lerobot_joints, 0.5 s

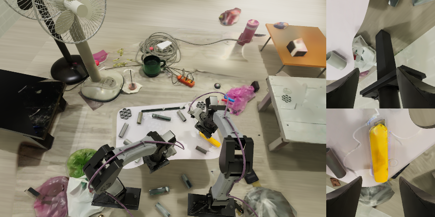R joints 6 106 80 -55 -1 -49, 353 -221 75, 14 3 -99, 80 -59 10, 57. L joints -44 88 54 -60 2 9, 140 93 56, -8 2 -100, -80 -60 5, 57. Camera -110 21 985, 55 3 -84, 9 -100 2
{"right_j1.pos": 5.8, "right_j2.pos": 106.1, "right_j3.pos": 79.9, "right_j4.pos": -55.5, "right_j5.pos": -0.6, "right_j6.pos": -48.6, "right_grip.pos": 65, "left_j1.pos": -44.4, "left_j2.pos": 88.1, "left_j3.pos": 54.1, "left_j4.pos": -59.9, "left_j5.pos": 2.1, "left_j6.pos": 9.0, "left_grip.pos": 65}

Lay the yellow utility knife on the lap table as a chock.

{"right_j1.pos": 6.3, "right_j2.pos": 106.3, "right_j3.pos": 79.8, "right_j4.pos": -54.7, "right_j5.pos": -0.2, "right_j6.pos": -50.1, "right_grip.pos": 65, "left_j1.pos": -66.2, "left_j2.pos": 108.6, "left_j3.pos": 40.1, "left_j4.pos": -22.9, "left_j5.pos": 3.1, "left_j6.pos": 6.2, "left_grip.pos": 64}
